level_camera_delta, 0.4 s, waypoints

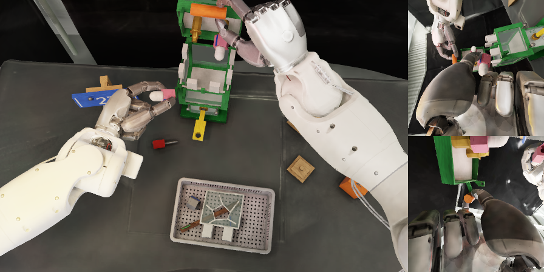R 29 571 414, -71 30 64, -7 87 -49, 19, tips -46 -79 197, -44 -106 196, -25 -77 96, -5 -80 91, 13 -87 82. L -74 703 307, 90 25 36, -44 55 71, 26, tips -45 78 195, -44 113 195, -25 77 98, -4 79 93, 14 85 83. Camera 950, 0 95 30, 100 0 0

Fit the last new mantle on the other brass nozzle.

R500500500500500500481t500500500i500500500r500500500 L522477522477485458485t500500500i500500500m500500500r500500500
